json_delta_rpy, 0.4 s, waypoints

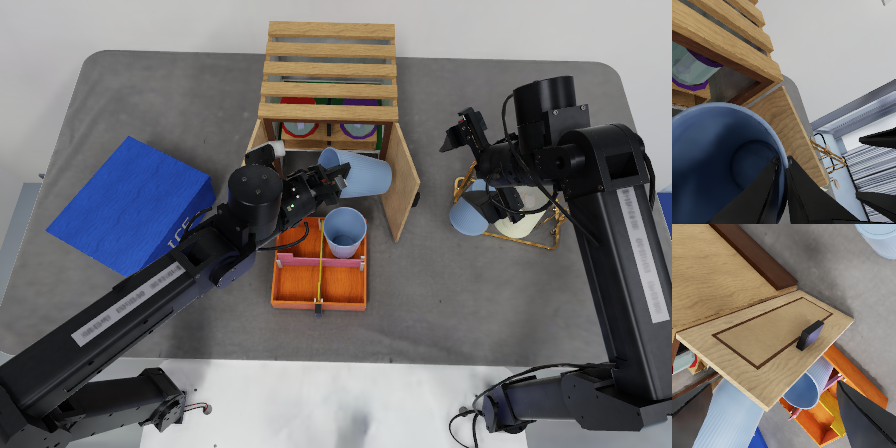R 336 -178 296, 39 35 -85, -70 -49 -52, 75. L 336 -6 297, 69 -66 -29, -25 -59 76, 5. Camera 1 1 855, 40 0 -92, 2 -100 1

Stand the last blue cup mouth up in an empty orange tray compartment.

{"right": {"position": {"x": 14.6, "y": -39.8, "z": -60.5}, "rotation": {"roll": -27.0, "pitch": -2.9, "yaw": -0.3}, "grip": 0.84}, "left": {"position": {"x": -7.0, "y": 22.3, "z": -44.6}, "rotation": {"roll": 26.0, "pitch": -0.4, "yaw": -3.3}, "grip": 0.00}}
